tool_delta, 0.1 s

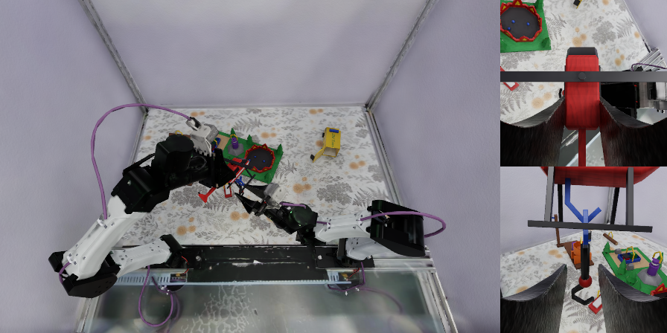R -37 711 333, -79 -27 56, 58 -2 81, 37. L -72 604 339, 67 48 56, 74 -42 -53, 34. Camera 965, -2 86 51, 100 2 0

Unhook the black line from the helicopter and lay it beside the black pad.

R500499500501500500494 L500500500500500500466
